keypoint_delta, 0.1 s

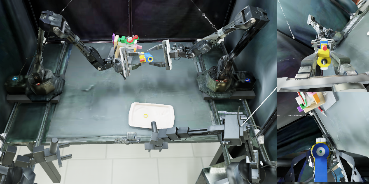R 71 838 955, -93 31 20, 17 85 -50, 58. L 19 820 920, 99 -15 4, 15 85 -51, 34. Camera 1017, 0 76 65, 100 0 0

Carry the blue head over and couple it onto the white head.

R489499501500492503499501499 L500500500495471517505528483
